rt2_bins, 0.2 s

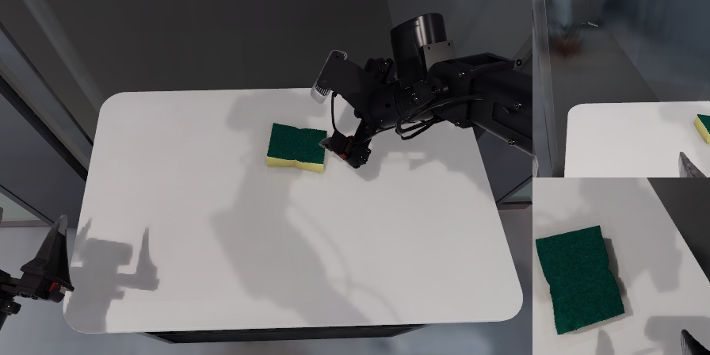R 434 -147 109, 37 45 -81, 88 -46 14, 87. L 245 258 194, 97 -22 -9, -20 -97 14, 88. Camera 74 -20 641, 44 -1 -90, -3 -100 0

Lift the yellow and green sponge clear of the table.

0 130 131 124 124 137 138 2 128 128 128 128 128 128 0
